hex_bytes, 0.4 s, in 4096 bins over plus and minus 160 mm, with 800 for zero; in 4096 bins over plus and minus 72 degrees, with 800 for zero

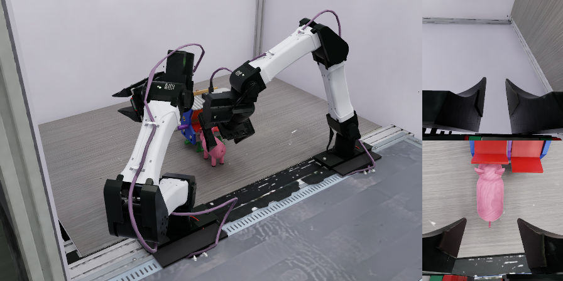R 36 659 1120, -34 73 60, 86 0 50, 89. L -212 450 959, -68 26 68, 26 96 -11, 35. Camera 745, 0 50 86, 100 0 0

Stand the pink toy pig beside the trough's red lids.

8037FE8038027FE8040008008008008008008009B0
